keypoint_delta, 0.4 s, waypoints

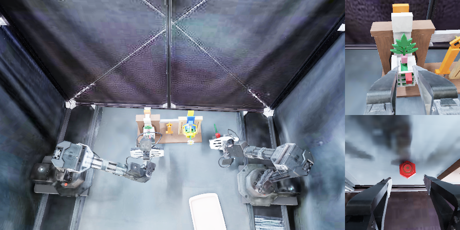R 268 1223 471, -7 81 58, -99 -1 -10, 47. L -109 1085 420, -3 30 95, 100 -1 3, 20. Camera 1267, 1 90 44, 100 -1 0

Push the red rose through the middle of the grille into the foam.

R498526517494500501503500500 L500500500495500500504500500
